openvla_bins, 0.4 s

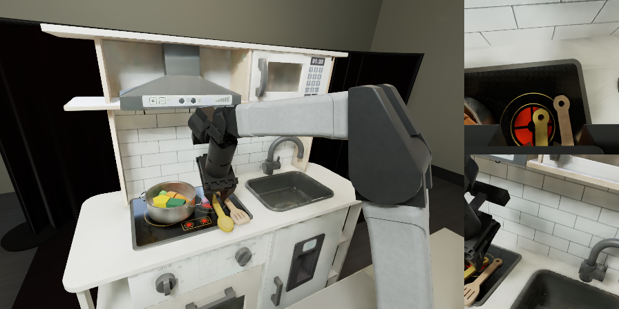R -40 121 572, -19 60 78, 94 -11 31, 28. Camera 354, 5 -92 -38

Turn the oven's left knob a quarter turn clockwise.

143 109 79 147 120 135 99
